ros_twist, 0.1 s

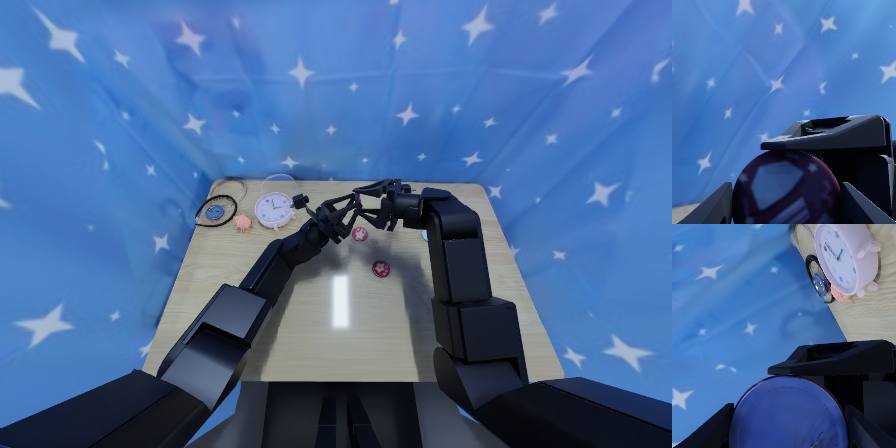R 517 -32 204, 35 89 -29, -50 -9 -86, 50. L 514 -21 203, 43 -75 50, -85 -16 51, 51. Base. Camera 218 27 613, 50 -1 -87, -1 -100 1

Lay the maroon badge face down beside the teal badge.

right_twist: {linear: {x: 0.000, y: 0.000, z: 0.000}, angular: {x: 0.00, y: 0.00, z: 0.00}}
right_gripper: {position: 0.010}
left_twist: {linear: {x: -0.001, y: -0.003, z: 0.000}, angular: {x: 0.00, y: 0.00, z: 0.00}}
left_gripper: {position: 0.009}
cmd_vel: {linear: {x: 0.000, y: 0.000}, angular: {z: 0.00}}
